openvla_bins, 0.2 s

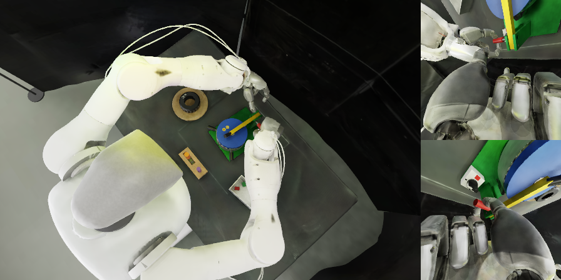R 226 -52 1039, -3 6 100, -82 56 -6, 13, tips -46 -85 195, -43 -105 195, -27 -77 97, -7 -79 92, 11 -87 82. L 191 -146 961, 14 66 74, 62 -64 45, 62, tips -56 58 198, -56 133 198, -27 78 99, -5 80 94, 13 85 84. Camera 1119, -2 -24 -97

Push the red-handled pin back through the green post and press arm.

127 126 129 128 128 128 0 128 128 128 128 128 128 128 128 128 128 128 128 128 128 128 128 128 128 128 128 128 169 128 128 128 128 128 128 128 128 128 128 128 128 128 128 128
